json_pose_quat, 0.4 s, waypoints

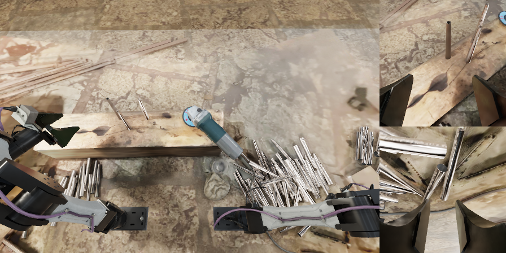R 2 -578 -80, -3 2 -100, -72 -70 1, 37. L 312 398 206, 80 -56 -21, -57 -82 0, 86. Camera 11 -44 808, 42 1 -91, 0 -100 -1
{"right": {"position": [0.002, -0.578, -0.080], "rotation": [0.002, -0.921, 0.390, 0.019], "gripper": 0.037}, "left": {"position": [0.312, 0.398, 0.206], "rotation": [0.189, 0.742, -0.233, 0.599], "gripper": 0.086}}

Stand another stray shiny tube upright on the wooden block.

{"right": {"position": [-0.027, -0.581, -0.121], "rotation": [0.026, -0.908, 0.417, 0.038], "gripper": 0.036}, "left": {"gripper": 0.087}}
